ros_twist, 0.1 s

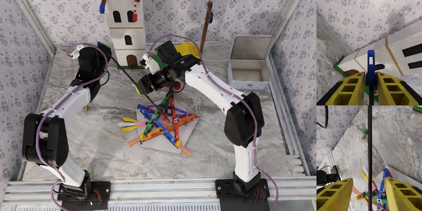R 350 69 197, 5 73 -68, 67 -53 -52, 49. L 508 228 242, 96 -7 -28, 20 -54 82, 16. Camera -152 2 953, 49 1 -87, -1 -100 -2

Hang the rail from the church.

right_twist: {linear: {x: -0.004, y: 0.013, z: -0.015}, angular: {x: 0.01, y: 0.00, z: -0.02}}
right_gripper: {position: 0.049}
left_twist: {linear: {x: 0.000, y: 0.000, z: 0.000}, angular: {x: 0.00, y: 0.00, z: 0.00}}
left_gripper: {position: 0.000}
